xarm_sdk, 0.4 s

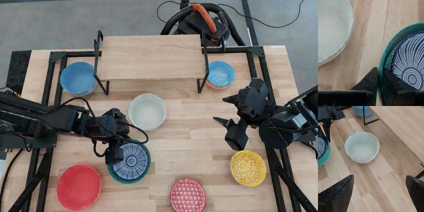R -18 -175 295, 40 65 -65, 85 -52 0, 59. L -57 114 105, -8 -59 -81, -97 -14 19, 4. Camera -199 -1 829, 35 0 -94, -3 -100 -1
right.set_servo_cartesian([-18.3, -175.1, 294.7, -179.9, -49.3, 58.3])
right.set_gripper_position(633)
left.set_servo_cartesian([-57.1, 114.3, 105.2, 166.4, -33.9, -74.0])
left.set_gripper_position(41)

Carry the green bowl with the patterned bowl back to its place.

right.set_servo_cartesian([-18.1, -175.1, 294.8, -179.9, -49.3, 58.3])
right.set_gripper_position(636)
left.set_servo_cartesian([-65.3, 126.5, 67.5, 166.5, -33.3, -77.1])
left.set_gripper_position(0)
